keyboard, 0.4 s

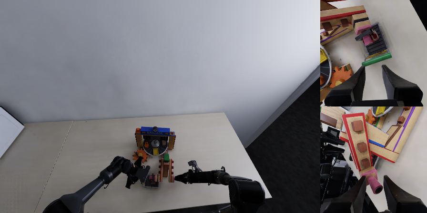R 128 871 251, -87 47 10, 48 80 37, 30. L -95 838 257, 30 95 10, -38 21 -90, 31. Camera 971, 2 72 69, 100 -2 0

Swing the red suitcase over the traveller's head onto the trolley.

R> a1 w1 L> a3 f2 s14 i5 e13 j8
